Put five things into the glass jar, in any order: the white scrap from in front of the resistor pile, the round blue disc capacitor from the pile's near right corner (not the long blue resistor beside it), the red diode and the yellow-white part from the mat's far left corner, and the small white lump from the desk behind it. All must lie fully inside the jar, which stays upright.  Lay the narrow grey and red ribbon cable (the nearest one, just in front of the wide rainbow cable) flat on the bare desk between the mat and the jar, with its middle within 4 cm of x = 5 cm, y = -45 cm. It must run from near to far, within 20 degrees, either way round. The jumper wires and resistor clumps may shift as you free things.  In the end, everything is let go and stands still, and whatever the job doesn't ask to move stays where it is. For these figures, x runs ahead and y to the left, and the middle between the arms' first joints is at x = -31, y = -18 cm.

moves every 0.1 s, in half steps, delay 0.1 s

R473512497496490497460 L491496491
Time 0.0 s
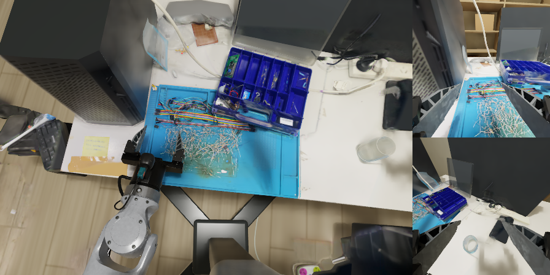C575 R626630298474559577594499534082e633593172 L475661300515528595599500484083e441630165

R447524494493480495460 L482492482
R433528492491476495460 L477490479
R433530492491476493466 L477490477
R433530492491476493478 L477490477
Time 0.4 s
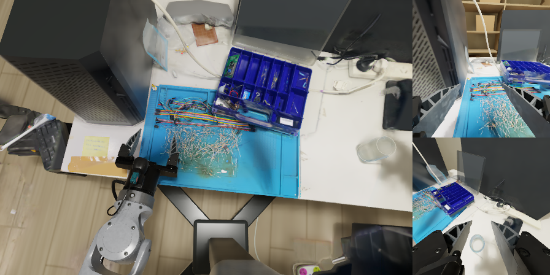C575 R617634297467563570589497545030e634592174 L472659297515527595599499484083e441626162

R431532492489476495492 L477492477
R431530492489476495500 L477492477
R431530492491474493500 L477492477
R432530490491474493500 L477490479
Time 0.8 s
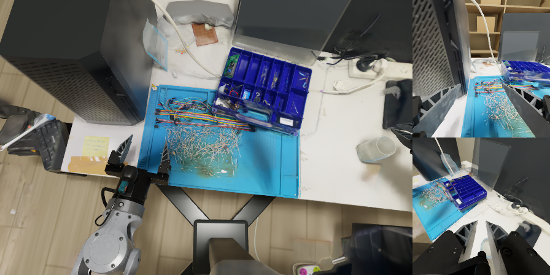C575 R604640295459569560580496559016e637590180 L468657293516527595599499484083e440620157

R432532490491476493500 L477490479
R430532490491476493500 L477490477
R430530490489474495500 L475492477
R433530492489474493500 L484496486
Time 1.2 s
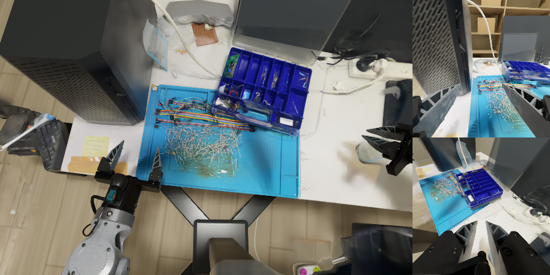C575 R590646294453574548569497572016e640588188 L463655289516527595599499484083e440614154

R435530492491474493500 L493500495
R432530490491474493500
R432532488489474493500 Le517506494
R432530490493478493500 Le519508494
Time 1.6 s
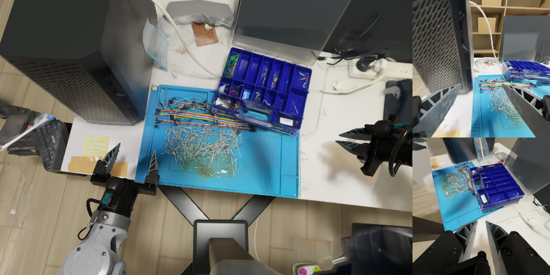C575 R577652292450579534555499583016e643587201 L462655287516528595599499484083e441612152

R435530492495482493500 L498498500
R430530488495484493500 L500498500
R430532486495486493500
R430532484495484493500
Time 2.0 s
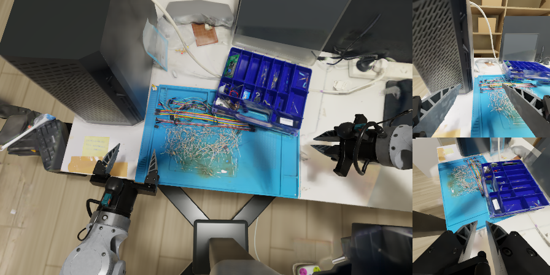C575 R565658291451583526546499589016e643586214 L462654287515528595599499484083e443612152

R432530486495484493500
R432530486497484492500 Le516508496
R432530486497484492500 Le516510496
R432532484495484493500
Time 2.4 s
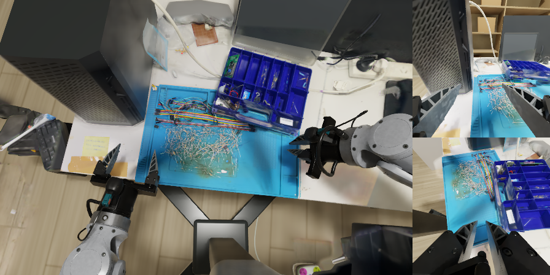C575 R552664289454586520537498593016e640586229 L462655287516528595599499484083e444613151

R432532486495484493500
R432530488495484493500
R432530488497484492500
R434530488497486492500
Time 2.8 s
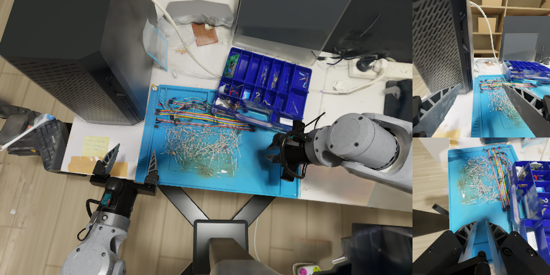C575 R539670287457589513528499596016e633588244 L462654287515528595599499484083e445613151

R434530486495486493500e441500578
R457518493498490496500e460488551 Le514508496
R468518500502490498500 Le514508496
R466524502502492498500
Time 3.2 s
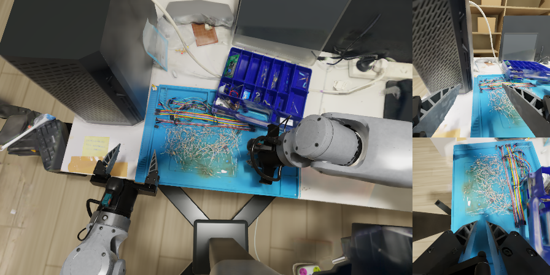C575 R529675285460591508520500598016e624589257 L462655287516528595599500484083e446614151

R465526496500492498500
R477516495
R484516498498496500500e480490518
R486518502500496502500e480488518
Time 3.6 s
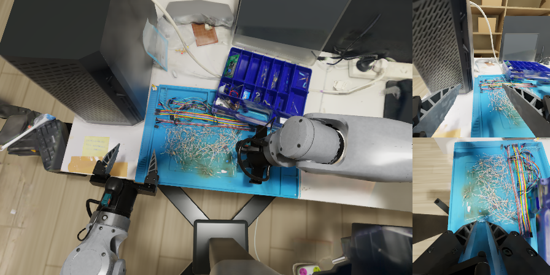C575 R523679285460591506516500599016e619590261 L462654287515528595599499484083e446614151

R489516505
R490514503500498500500
R490512501500498502500 Le512506499
R492512501 Le514508498
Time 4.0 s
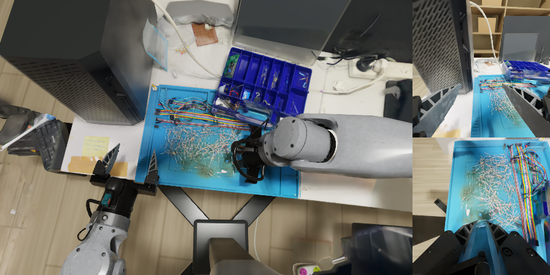C575 R521681285459591506514500599016e616589264 L462655287516528595599500484083e447614151

R494510499500498500500
R494510499
R494510499500498502500
R496508500e491494507
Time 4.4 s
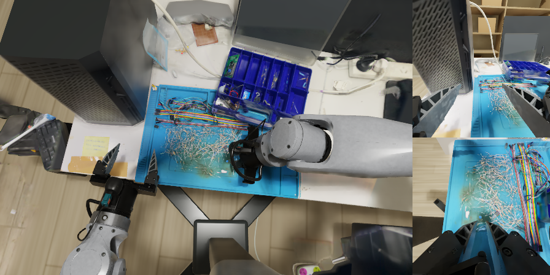C575 R519683285458591506513500599016e615590265 L462654287515528595599499484083e448615150

R500506498e493492507
hold
hold
hold
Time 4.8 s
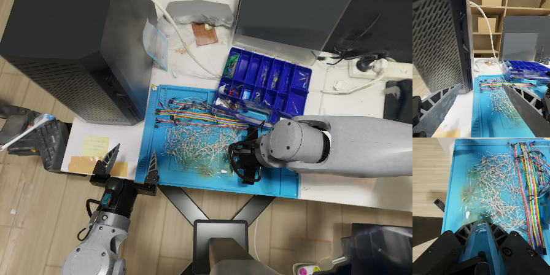C575 R519684285458591505512500599016e614590266 L462654287515528595599499484083e448615150

R496502502500506500500
R494504501500514500500
R491508495498516500500
R491508491498514500500
R495510495498508500500
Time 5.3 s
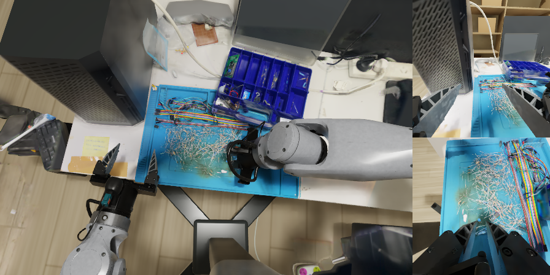C575 R518685286459591510522499598016e614592266 L462654287515528595599499484083e448615150

R495510493
R498510496
R500512498e491496507
R500512500e491494507
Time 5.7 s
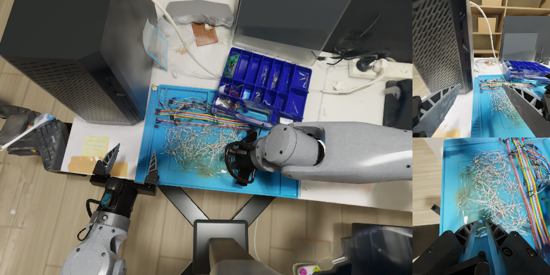C575 R517686285458590510524500597016e613593266 L462654287515528595599499484083e448615150

R500500500500500500500
R500500500
hold
hold
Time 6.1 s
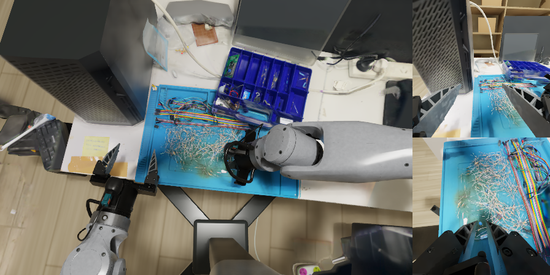C575 R516686286458590510524500597016e613592266 L462654287515528595599499484083e448615150

R505504495
R509504493
R509504495500500500495
R506504497500500500495
R504504498500500498494
R503504496500500498495
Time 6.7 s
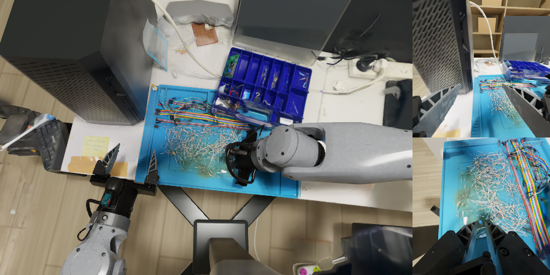C575 R517686286457590511524500597011e613592266 L462654287515528595599499484083e448615150

R503504494498500498495
R503504496498500498495
R504504498
R503504496
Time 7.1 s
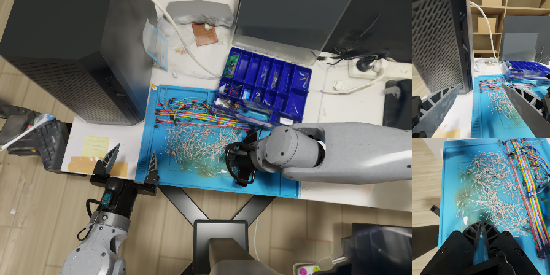C575 R517686285458590511524500597000e613592266 L462654287515528595599499484083e448615150

R503504496
R503504496
R503492496
R503478496
R504438500
R504406503
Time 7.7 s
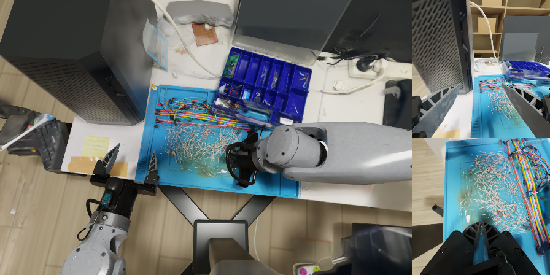C575 R518683284459591509524501597000e615590265 L462654287515528595599499484083e448615150

R534408498
R565426490
R585438488e573446419
R589440487e571452407
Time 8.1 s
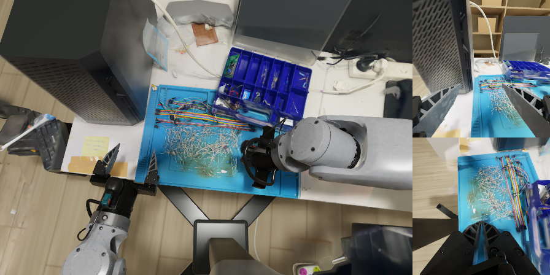C575 R526667282458590509523501597000e624582256 L462654287515528595599499484083e448615150

R589438489
R589440487
R552462496
R517484504
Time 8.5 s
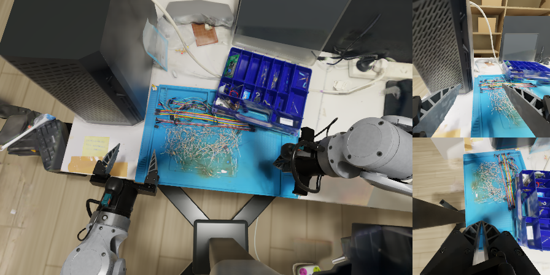C575 R543657278459591509523501597000e636576238 L462654287515528595599499484083e448615150

hold
hold
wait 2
R476492505500498498514
R453482512500498496514
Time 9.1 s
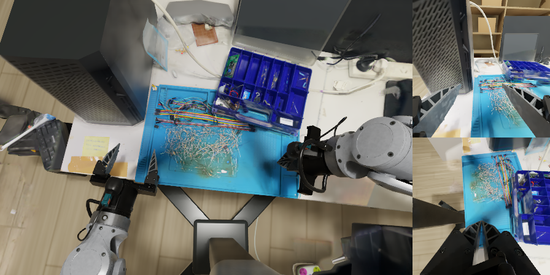C575 R543655278458590510525500597002e636576237 L462654287515528595599499484083e448615150

R441494515499498494510
R441510513499498492500
R448534506499496492500e441474576
R456548503500496496500e441478565
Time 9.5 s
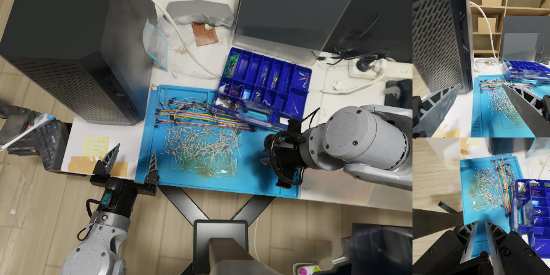C575 R533655281462592510525500597014e628573250 L462654287515528595599499484083e448615150

R470556506499498494500
R472558505
R474564501498498496500
R476564499e455518542
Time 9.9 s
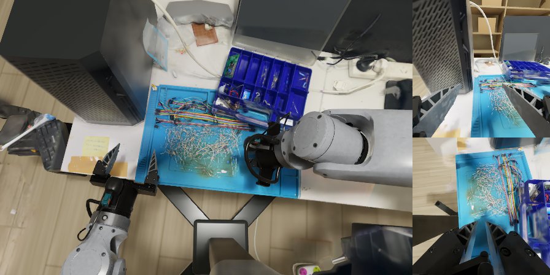C575 R526666283464593510524499597014e619573260 L462654287515528595599499484083e448615150

R478558499498500496500e456516537
R484550498
R484540500
R492524499
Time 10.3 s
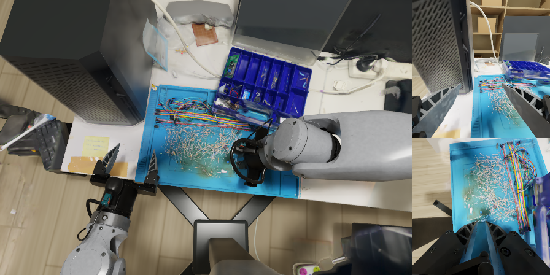C575 R523676284466594509524500597014e612576267 L462654287515528595599499484083e448615150

R492520499
R492522501
R492522501498500498500
R494518501
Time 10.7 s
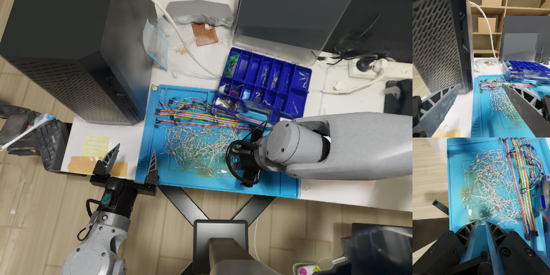C575 R521680284466594509524500597014e609579269 L462654287515528595599499484083e448615150

R494514499
R494512499
R494512501
R494512501
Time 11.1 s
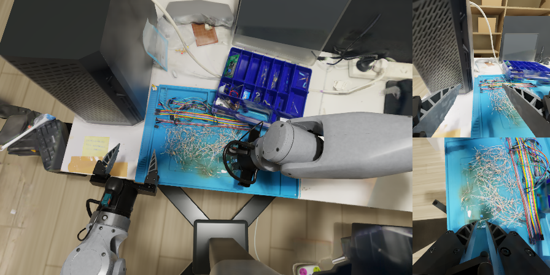C575 R520682284467594508524501597014e608580270 L462654287515528595599499484083e448615150

R496512500
R498508500
R498504500
hold
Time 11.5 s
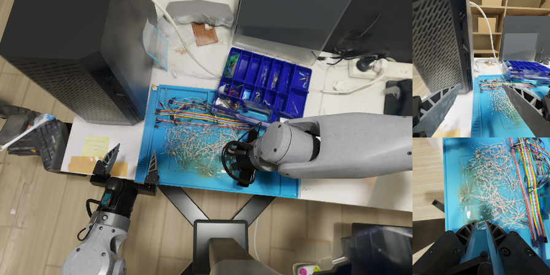C575 R520684284467594508524501597014e607581270 L462654287515528595599499484083e448615150

hold
R496506500
R492508501
R492508501
R492508501
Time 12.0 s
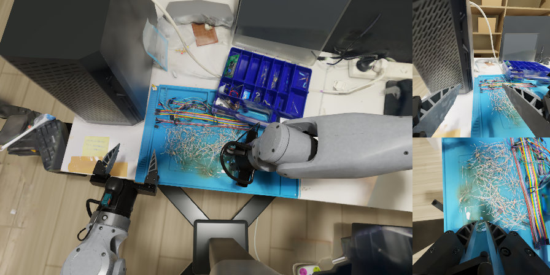C575 R519685284467594508524500597014e606582271 L462654287515528595599499484083e448615150

R496508500
R496510500
R498510500
R500512498
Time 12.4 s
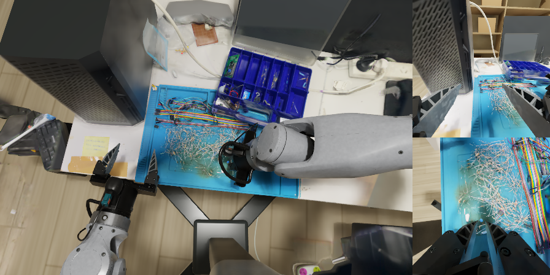C575 R518686284466594508524500597014e605583271 L462654287515528595599499484083e448615150

R500500500
R500500500
hold
hold
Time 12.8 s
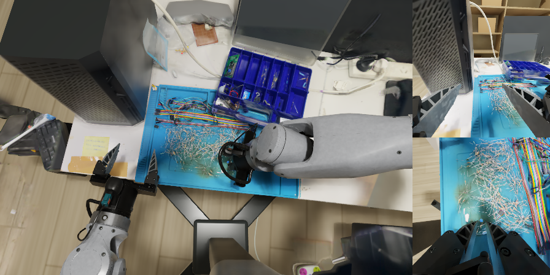C575 R518687284467594508524500597014e605583271 L462654287515528595599499484083e448615150

hold
R496502500
R494504501
R496504500500500500495
R500504498500500500495
R502504496500500500495
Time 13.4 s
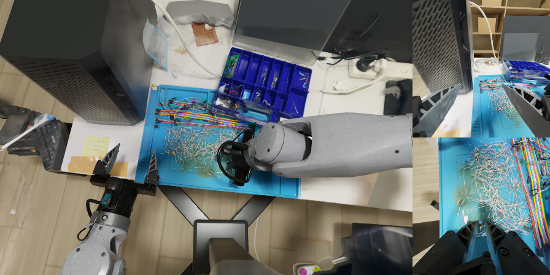C575 R517687285466594509524500597010e604583272 L462654287515528595599499484083e448615150

R502504496498500500495
R501504494498500500495
R501504494498500500495
R501504494498500500495
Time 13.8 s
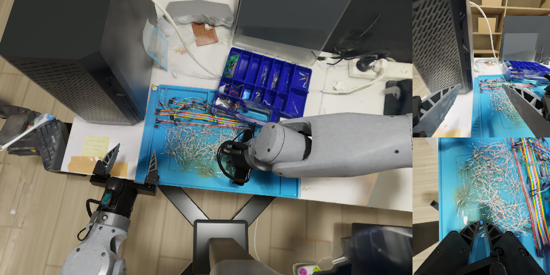C575 R517687285466594509524500597006e604583272 L462654287515528595599499484083e448615150

R503504496498500498495
R503494496498500498506
R503484496
R502444498
R502410500
R532414498
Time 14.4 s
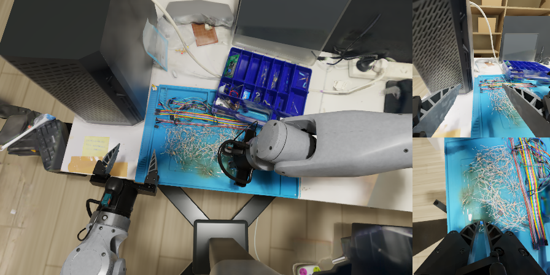C575 R518680284467594507524502597006e607580270 L462654287515528595599499484083e448615150

R563436490
R575456487
R567466490
R557474491
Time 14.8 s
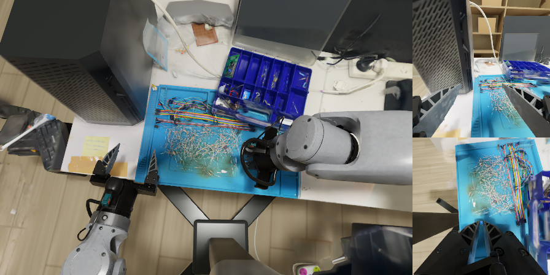C575 R529669281467594507523501597006e618572261 L462654287515528595599499484083e448615150

R536484496e524474467
R528486497e517474474
R530486494
R528486495
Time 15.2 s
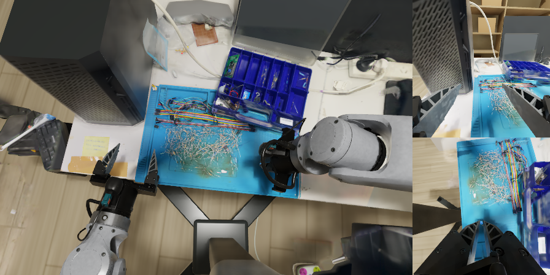C575 R537666279467594507524501597006e624568254 L462654287515528595599499484083e448615150

R524488495
R518490498
R514492498e506484483
R512494497e503482488
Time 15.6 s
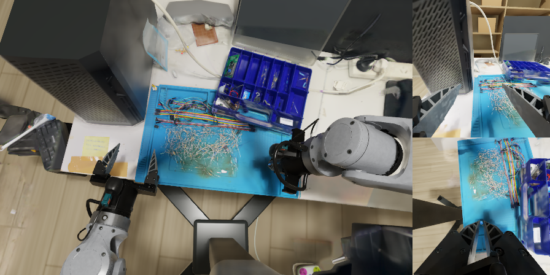C575 R541664279467594507524501597006e628567249 L462654287515528595599499484083e448615150

R510494497
R508494497
R510494499
R510494497
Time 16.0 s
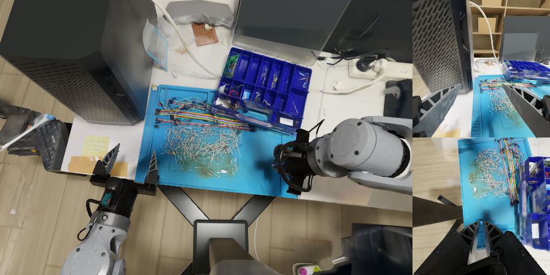C575 R543663278467594507524501597006e628565247 L462654287515528595599499484083e448615150

R506496497
hold
hold
hold
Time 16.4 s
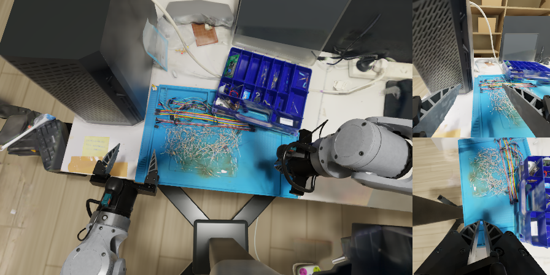C575 R544663278467594508524501597006e629565245 L462654287515528595599499484083e448615150

R507498505e503500494
R529500523504502498500e507496487
R558502547505504493500e510490479
R588500562505506489500e513486470
R617498569504508485500e516486462
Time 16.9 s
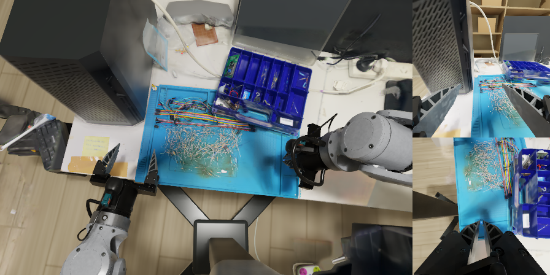C575 R553663283470595509524499597006e631564242 L462654287515528595599499484083e448615150

R643496566502508484500e517486456
R659494553500510480500e518490451
R672492538495512478500e518494451
R667488518494512481500e517498454
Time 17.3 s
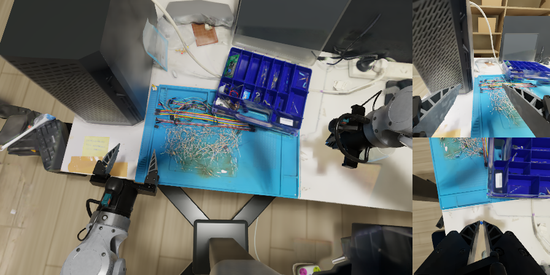C575 R583664293484598508527496596006e634561234 L462654287515528595599499484083e448615150

R658488503492512481500e515500458
R632488490490512483500e512504466
R601490488490510487500e509504475
R560494493495508493500e504502485
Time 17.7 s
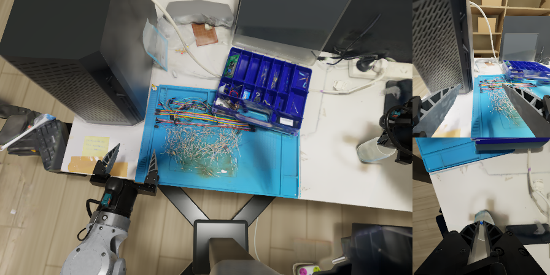C575 R613662292498600501533500594006e637561227 L462654287515528595599499484083e448615150

R522496499e501500494
R504498500
hold
hold
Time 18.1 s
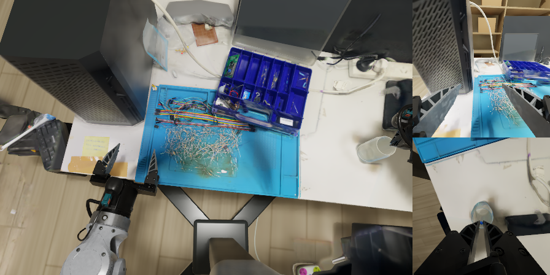C575 R618661291500600500536500593006e637562225 L462654287515528595599499484083e448615150

hold
R500522502
R500544502
R500550498
R500544496
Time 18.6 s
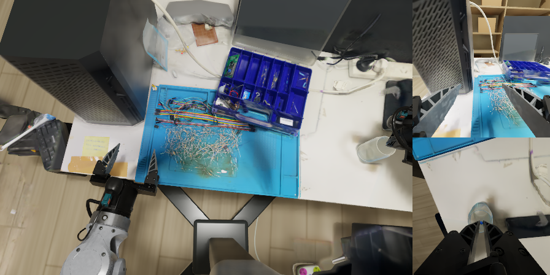C575 R618666292501600501536499593006e637563227 L462654287515528595599499484083e448615150

R500524498498500502514
R500510498498500502505
hold
hold
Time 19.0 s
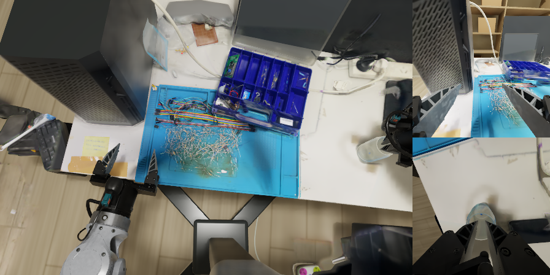C575 R618671292500600500536500593012e637565229 L462654287515528595599499484083e448615150

hold
hold
hold
R500470500500500500511
